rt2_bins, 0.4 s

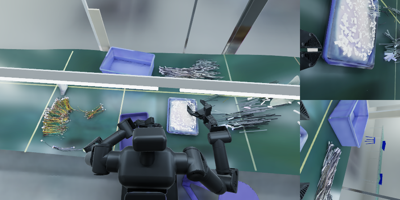R 490 -320 275, 86 41 -30, 44 -90 5, 108. L 336 -80 88, 14 -80 -59, -99 -16 -2, 8. Camera -110 -24 1345, 49 3 -87, 5 -100 -1

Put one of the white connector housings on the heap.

0 128 128 128 128 128 128 0 138 93 128 112 129 140 255
